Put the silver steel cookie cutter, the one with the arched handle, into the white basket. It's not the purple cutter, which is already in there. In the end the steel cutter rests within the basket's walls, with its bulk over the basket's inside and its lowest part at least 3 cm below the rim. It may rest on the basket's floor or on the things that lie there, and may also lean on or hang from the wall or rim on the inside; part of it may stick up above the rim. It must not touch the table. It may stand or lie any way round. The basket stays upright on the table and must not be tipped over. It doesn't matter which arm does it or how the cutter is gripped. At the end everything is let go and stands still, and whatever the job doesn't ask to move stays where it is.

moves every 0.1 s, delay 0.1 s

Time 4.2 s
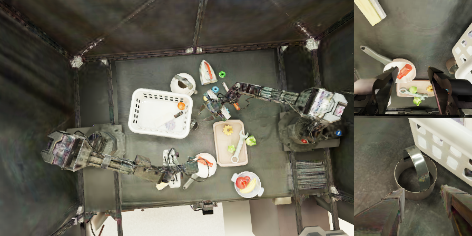C584 R528772280433557453442499581029 L504763230534593511481495598052

R481521484
R483518486
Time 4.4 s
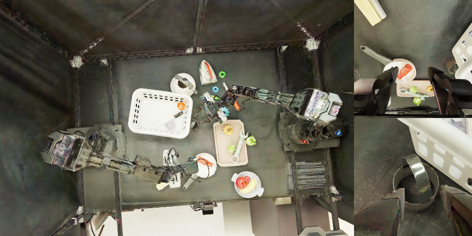C584 R524775277433556452441498581029 L504763230534593511481495598052

R488512491
R493509496
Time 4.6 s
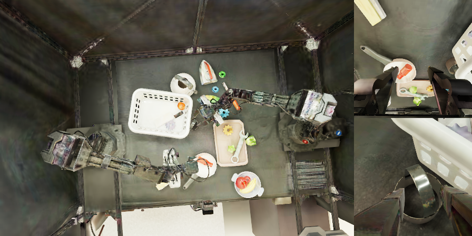C584 R521777274433556452441498581029 L504763230534593511481495598052

R497507499
R499507501
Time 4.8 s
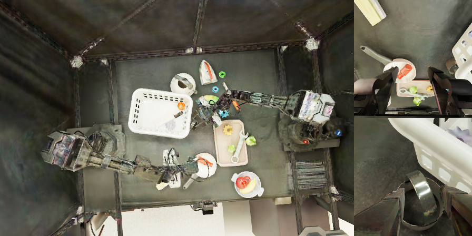C584 R520777273433556452441498581029 L504763230534593511481495598052

R500506500
R501507500
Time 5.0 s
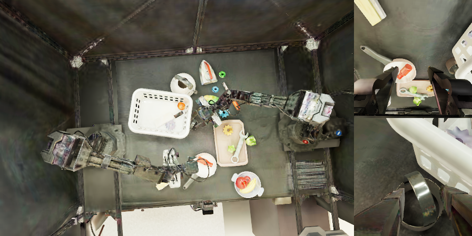C584 R520777273433556452441498581029 L504763230534593511481495598052

R500506501
R500504500
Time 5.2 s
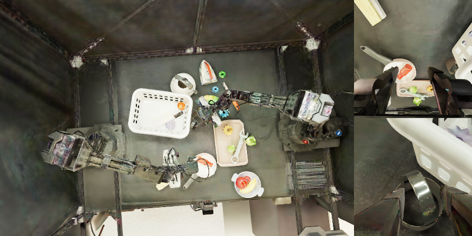C584 R520778274433557452441499581029 L504763230534593511481495598052

R500503500
hold
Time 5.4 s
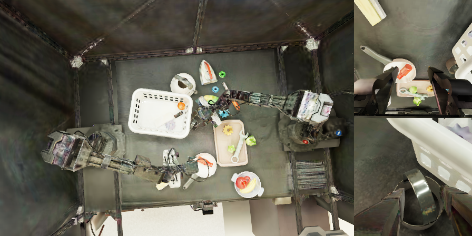C584 R520778274433557452441499581029 L504763230534593511481495598052

hold
hold
